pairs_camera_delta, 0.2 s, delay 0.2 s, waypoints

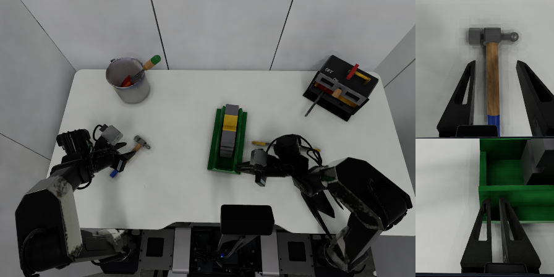R 103 94 822, -86 6 51, 16 -91 39, 12. L -257 34 824, 44 -24 86, 79 56 -25, 43. Camera 824, -2 -39 -92

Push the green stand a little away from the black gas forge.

R: position x=-13 y=-2 z=-1 rotation rx=+0.4 ry=+0.4 rz=+2.1 grip=-1 | L: position x=+0 y=+0 z=+0 rotation rx=-0.1 ry=+0.0 rz=+0.0 grip=+1
